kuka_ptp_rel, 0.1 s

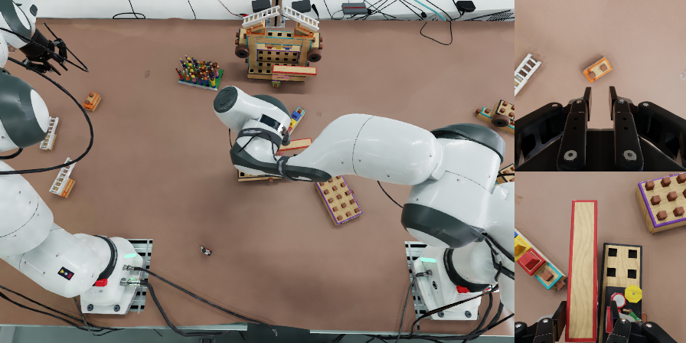R joints 72 43 -15 -82 -4 108 143, 351 17 101, 5 -36 -93, -99 -15 0, 50. L joints -28 19 50 -114 -21 129 -8, 583 708 210, 8 1 -100, 64 -77 5, 23. Camera -49 58 1044, 33 1 -95, 1 -100 -1

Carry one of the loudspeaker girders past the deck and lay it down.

R: PTP_REL {A1 0.00, A2 -0.05, A3 -0.02, A4 -0.09, A5 0.00, A6 0.03, A7 -0.01}
R: GRIP(49.8)
L: GRIP(22.7)
